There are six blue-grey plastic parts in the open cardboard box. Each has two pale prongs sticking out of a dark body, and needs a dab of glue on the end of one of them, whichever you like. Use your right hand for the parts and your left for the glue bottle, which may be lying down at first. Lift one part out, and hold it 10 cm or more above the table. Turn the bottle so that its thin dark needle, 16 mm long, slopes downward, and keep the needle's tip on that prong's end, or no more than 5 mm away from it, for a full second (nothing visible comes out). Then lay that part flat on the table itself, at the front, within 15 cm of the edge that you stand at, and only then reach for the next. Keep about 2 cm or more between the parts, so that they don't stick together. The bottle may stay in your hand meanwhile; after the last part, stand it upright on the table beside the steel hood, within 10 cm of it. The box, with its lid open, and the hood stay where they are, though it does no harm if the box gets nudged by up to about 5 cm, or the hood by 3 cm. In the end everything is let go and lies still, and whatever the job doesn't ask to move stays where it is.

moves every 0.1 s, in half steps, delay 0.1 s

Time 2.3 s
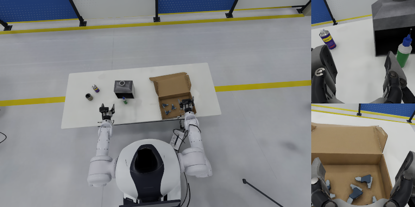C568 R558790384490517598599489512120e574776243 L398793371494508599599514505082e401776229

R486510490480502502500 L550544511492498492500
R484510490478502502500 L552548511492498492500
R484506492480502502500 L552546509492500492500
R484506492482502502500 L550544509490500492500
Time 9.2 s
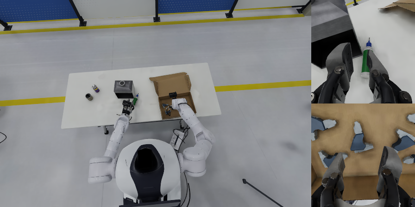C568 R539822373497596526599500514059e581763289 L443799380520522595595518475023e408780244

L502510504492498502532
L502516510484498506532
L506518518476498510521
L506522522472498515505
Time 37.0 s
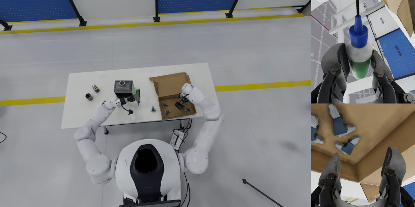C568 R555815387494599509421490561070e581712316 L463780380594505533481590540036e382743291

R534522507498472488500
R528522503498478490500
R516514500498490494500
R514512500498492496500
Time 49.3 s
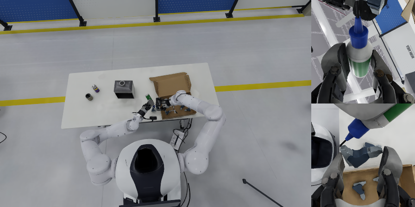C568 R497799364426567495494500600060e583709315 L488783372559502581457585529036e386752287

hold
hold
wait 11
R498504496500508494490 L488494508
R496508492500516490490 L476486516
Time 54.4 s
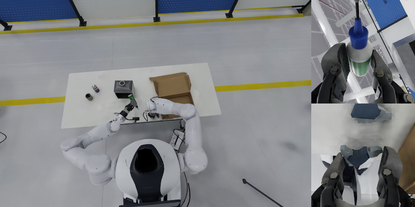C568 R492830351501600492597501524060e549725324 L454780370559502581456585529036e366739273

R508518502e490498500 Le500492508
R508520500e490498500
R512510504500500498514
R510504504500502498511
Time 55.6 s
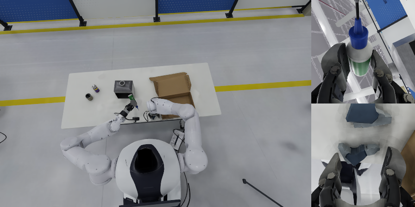C568 R493832351501600492597501523070e548725324 L454780370559502581456585529036e366738274

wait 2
R500486500
R500470500
R498440502500492500487
R496420502500484500487
R510416510500472500491
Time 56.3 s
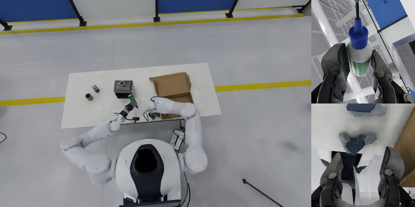C568 R493825351503600491596500526062e550720324 L454780370559502581456585529036e366738274

R528420511498466500500
R552448517500466498500
R564472519500468498500
R552490511500478498500
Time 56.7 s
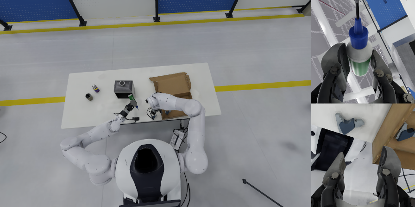C568 R501812353505599491588500548056e555709325 L454780370559502581456585529036e366738274

R550494513500480498500
R560496513498476498500
R566496517500478498500e542498491
R566496517500478498500e544500489
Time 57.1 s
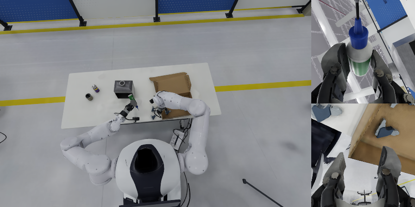C568 R513811357508599492578498562056e561705323 L454780370559502581456585529036e366738274

R562498513498476500500
R560498513498476498500
R564496515500476498500
R566496517500474498500
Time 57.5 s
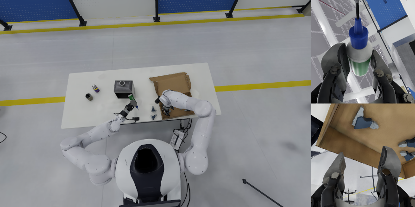C568 R526811360511599493566498575056e569705321 L454780370559502581456585529036e366738274

R560498515498478498500
R558498515500478498500
R564498521502478498500e538504483
R566500517500478498500e540506483
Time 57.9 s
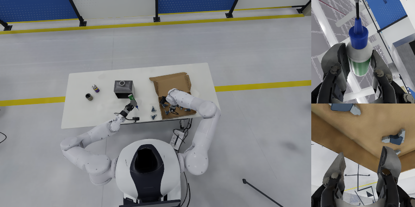C568 R540811364514599495552497586056e574703319 L454780370559502581456585529036e366738274

R560504515500478500500
R564504519502476500500
R564504517502478498500
R560512515498478498500
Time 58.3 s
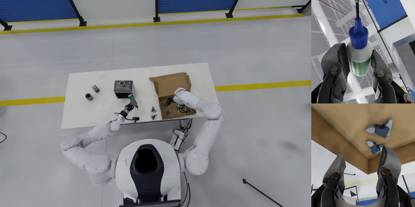C568 R552812367516599498538496593056e581704316 L454780370559502581456585529036e366738274

R558520515496476498500
R556524513498480498500
R532516505498490500500e514518494
R522516504496492500500e508520496
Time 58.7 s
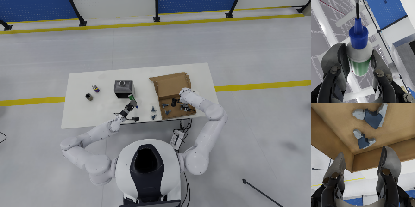C568 R565815370518598500521496598056e584705314 L454780370559502581456585529036e366738274

R518518506496490502500
R520520506498490502500
R518516506498492500500
R514514502498494500500
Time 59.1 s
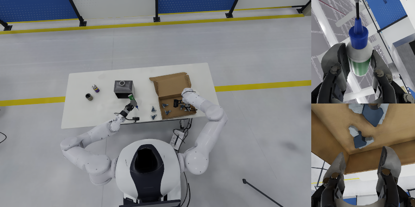C568 R569819371518598499514498599056e585709314 L454780370559502581456585529036e366738274

R510510502498494500500
R510510500
R510510502498496500500
R510510502498494500500
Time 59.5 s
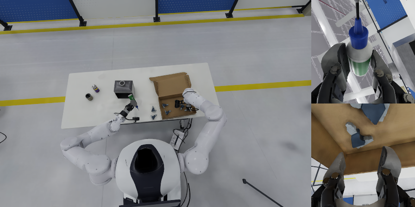C568 R571821372518598499511499599056e585710314 L454780370559502581456585529036e366738274

R508508502
R504504500
hold
hold
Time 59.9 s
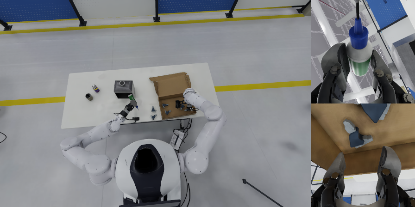C568 R573822372518598499509500600056e584711314 L454780370559502581456585529036e366738274

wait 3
R498526498498496500500
R500552496500494500500
R500550494
R502534496
R500520502
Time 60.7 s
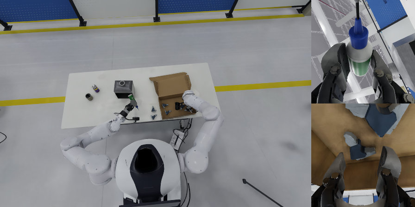C568 R573830372518598499506500600056e582715315 L454780370559502581456585529036e366738274

R502514500
R500506502500500500476
R500500502500500500476
R498498502500500500485
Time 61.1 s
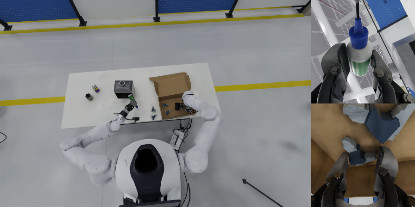C568 R573832372518598499506500600046e581717316 L454780370559502581456585529036e366738274

R498500500500500500488
R498500500500500500488
R500500500500500500488
R498482500
R498466500
R486446502502502510490
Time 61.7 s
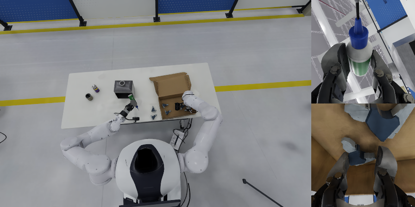C568 R573830371519598498506500600045e582716315 L454780370559502581456585529036e366738274

R474436499502502518490
R472440501502502518490
R462442501504502520490
R456442497504502524490
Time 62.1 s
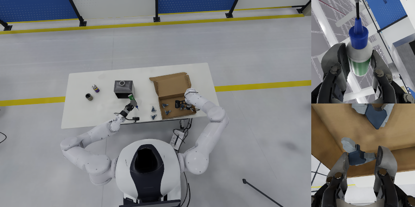C568 R569819371508600499508500600045e588709312 L454780370559502581456585529036e366738274

R452440497504502524490
R442450497505504526490 L512496506500502500490
R432458497505504528490 L524494510500506500490
R442468497502502522490 L524492512502508498490
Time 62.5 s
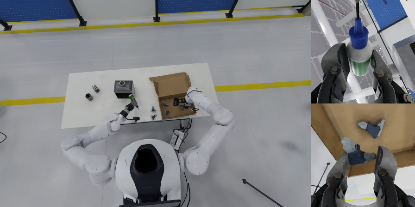C568 R558809370490600502510499599045e594705307 L455780371560502580457585530036e367738275

R440474495502502522490 L528490515502510498490
R432478493505502526490 L536490519502512500490
R434482493504502524490 L538484521502512500490
R432486493502504524490 L536486521502512500490
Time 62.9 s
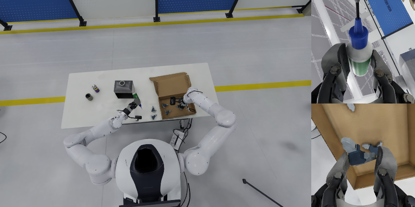C568 R545804369474596505512498599045e596705305 L462779373566501575460585534036e370739279

R426488492502504524490 L538486521502512500490
R428490489502502524490 L538488521500512500490
R426490490502502524490 L538488519502512498490
R428492489502502524490 L540488517502512498490
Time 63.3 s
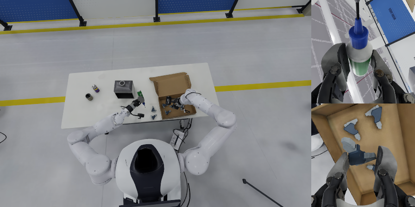C568 R531802368458590508515499599045e596706305 L471776377573500569464585538036e374740284

R426492490502502524490 L542492515502514500490
R426494490502502524490 L542494511502514500490
R424492490502502524490 L540498509500512500490
R432494489502502522490e498530502 L538500507500512500490
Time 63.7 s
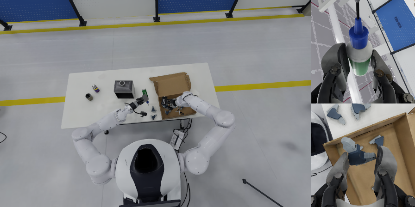C568 R516800367443582511518499598045e596709305 L480775379579499561469585542036e379741289

R456496491500500514490e500526500 L524500506502508500490
R464498493500502512490 L518504502502504500490
R464494497502502512490 L520506498500506500490
R464496493502500512490 L522506496500506500490
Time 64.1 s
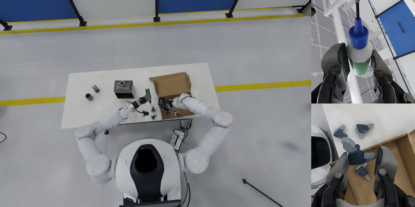C568 R506800365435575513519500598045e595713306 L486775379583498556472585544036e383741292

R470498497502500510490 L516506500500504500490
R476500496500500508490 L512504498
R480498496 L510504498500504500490
R484498500502502504490 L508504498
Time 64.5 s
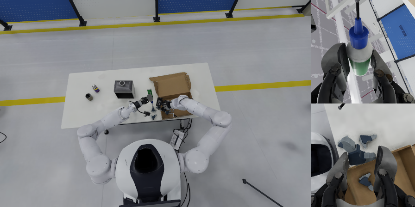C568 R501799364430571513519501598045e594715307 L489776379584498554473585545036e385742294

R484496500502502506490 L508506500500502502490
R484498496500500506490 L510504500500504502490
R484498496 L510504498
R490498498 L504502500e504510496
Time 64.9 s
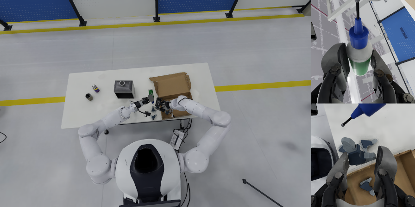C568 R498799364429569514520501598045e594716307 L491777379586498552474585546036e386742294

R496498500
hold
hold
hold
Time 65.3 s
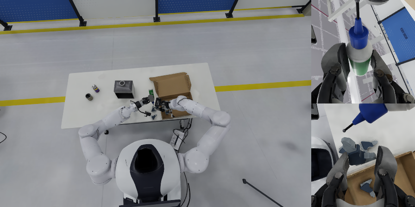C568 R497799364428568514520500598045e593716307 L491777378586498551474585546036e387744294

hold
L502504496
L504506492
L504506490
L504506490
L502506492
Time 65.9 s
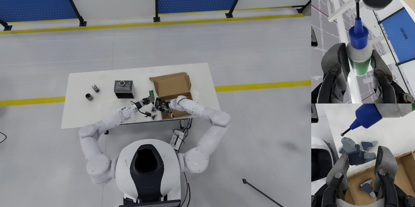C568 R497799364428568514520501598045e593716307 L492777377586498551474585546036e387744294

L502506496
L502506500
L502506500
hold
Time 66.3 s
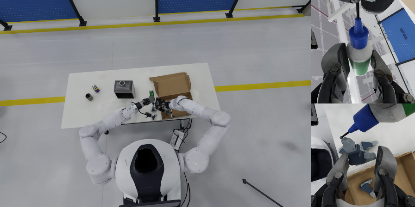C568 R497799364428568514520501598045e593716307 L492778377586499551474585546036e387745294

hold
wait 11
L490492512
L478484524
R496502500502496498490 L450482519
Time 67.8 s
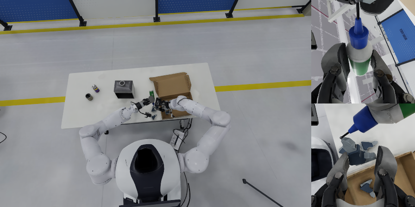C568 R497799364428568514520501598045e593716308 L492778377586499551474585546036e386744293

R490504502504490496490 L430488505
R490506502504486494490 L422498496
R494502504504492494490 L452496495
R492502506504490492490 L452498497
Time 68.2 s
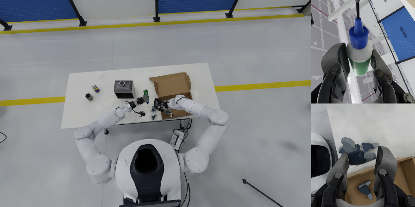C568 R495800364429570511514499599045e591716309 L480777378586499551474585546036e381742291

R488506506506484488490 L442496491
R484508508508480488490 L422500494
R492506506504486492490 L450498495
R494506506504488492490 L452498495
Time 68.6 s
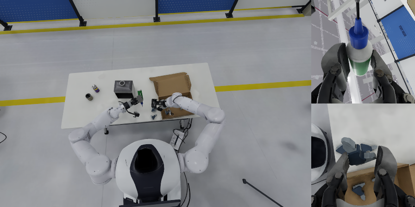C568 R492801365433574506502494600045e586715313 L467777377586499551474585546036e375739286

R492508508506484488490 L440496491e477498470
R486508506508480486490 L422500496e473498465
R492506506506488490490 L448498499
R494506506504488490490 L448496497
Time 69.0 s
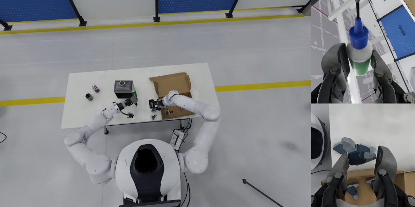C568 R489802366439579502490490599045e580714317 L456777375586499551474585546036e370738281

R492510506506482488490 L436496491
R488508508508480488490 L420500496
R494506506504488492490 L448500499
R490508508506482488490 L478500500
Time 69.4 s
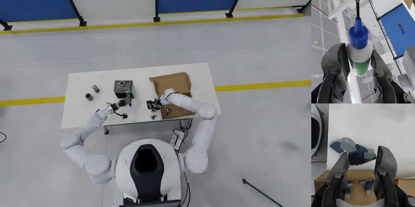C568 R487804366445583498478488597045e574714320 L444776374586499551474585546036e367736277

R484514508510472482490 L496498500e500512492
R476514510512468484490 Le502514490
R480516512512468484490 L498496502
R482520510510470484490
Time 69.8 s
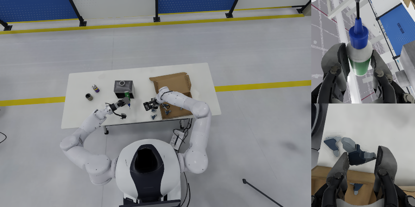C568 R483806368455589494458485589045e564713323 L443777374586499551474585546036e367737275

R482522508510468484490
R484522508512468484490e428490509
R484522508512468484490e426484506
R492522512512468482490
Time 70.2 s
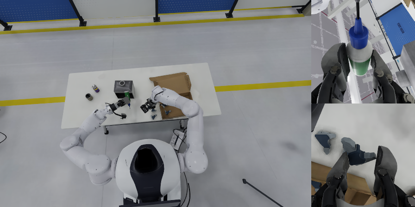C568 R478810368466594491436484575045e550713325 L443776374586499551474585546036e367737275

R494522514512470482490
R492522510512468484490
R492522506512468484490e430494491 Le502512492
R496520508512468484490e432494487 Le502514492
